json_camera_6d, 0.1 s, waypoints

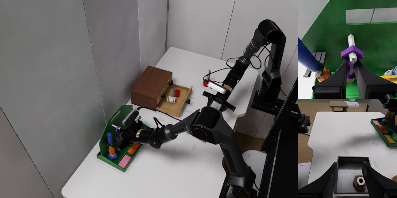R 289 68 1230, -55 82 -17, -81 -47 35, 45. L -131 151 1156, -75 2 67, 52 -61 60, 13. Camera 1046, 0 -70 -71
{"right": {"position": [0.289, 0.068, 1.230], "rotation": [-0.202, -0.329, -0.922, -0.809, -0.475, 0.347], "gripper": 0.045}, "left": {"position": [-0.131, 0.151, 1.156], "rotation": [-0.415, -0.794, -0.445, 0.522, -0.608, 0.598], "gripper": 0.013}}

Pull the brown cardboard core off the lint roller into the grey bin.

{"right": {"position": [0.289, 0.068, 1.230], "rotation": [-0.202, -0.324, -0.924, -0.807, -0.480, 0.345], "gripper": 0.045}, "left": {"position": [-0.130, 0.142, 1.146], "rotation": [-0.414, -0.793, -0.446, 0.521, -0.609, 0.599], "gripper": 0.006}}
